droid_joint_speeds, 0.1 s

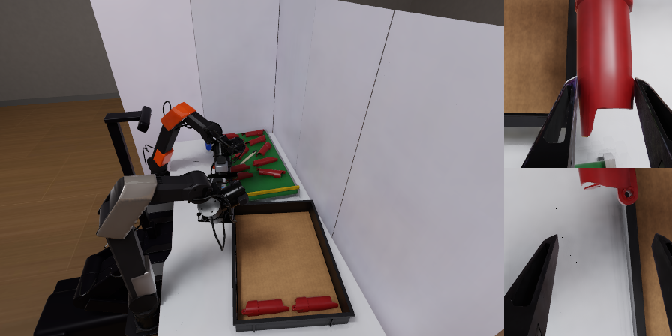R joints 10 90 -77 56 31 -59, 250 -194 154, 16 54 -82, 96 -27 0, 56. L joints -44 119 -97 32 -34 44, 277 -60 121, -8 -73 -68, -99 12 -1, 35. Camera 220 -787 781, 17 79 -59, 98 -22 0

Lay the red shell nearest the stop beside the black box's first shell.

[0.07, 0.04, -0.01, 0.02, 0.00, 0.00, 0.38, -0.03, 0.05, -0.08, 0.04, -0.01, 0.04, 1.00]
